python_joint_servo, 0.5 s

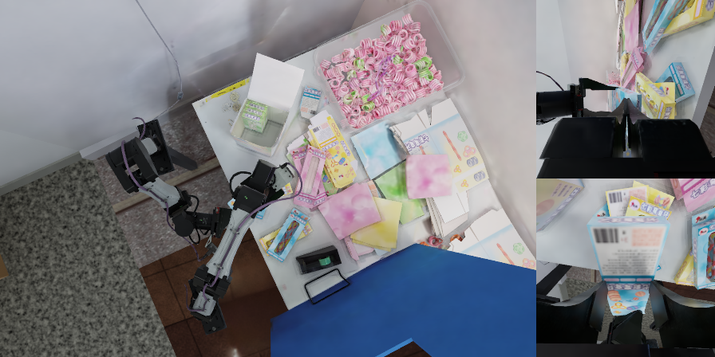R joints 46 127 122 -71 7 28, 318 17 134, 25 10 -96, 30 -96 -2, 60. L joints -78 106 38 54 -52 72, 230 -34 125, 89 -43 -15, -19 -5 -98, 0. Camera 339 -25 1284, 2 6 -100, 94 -33 0
right.servo_j([0.803, 2.208, 2.125, -1.238, 0.114, 0.493])
right.gripper.move(0.060)
left.servo_j([-1.369, 1.855, 0.656, 0.948, -0.902, 1.250])
left.gripper.move(0.000)

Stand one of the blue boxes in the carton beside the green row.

right.servo_j([0.800, 2.207, 2.126, -1.241, 0.107, 0.487])
right.gripper.move(0.050)
left.servo_j([-1.367, 1.850, 0.654, 0.942, -0.900, 1.249])
left.gripper.move(0.050)
